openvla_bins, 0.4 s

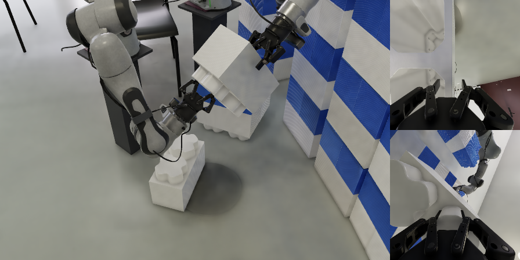R 56 -175 1351, 65 -76 -11, -76 -63 -14, 55. L 193 -228 1260, -62 77 15, 56 57 -60, 64. Camera 1353, -4 -74 -67

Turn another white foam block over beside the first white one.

120 137 129 125 126 129 43 147 106 126 129 126 127 185
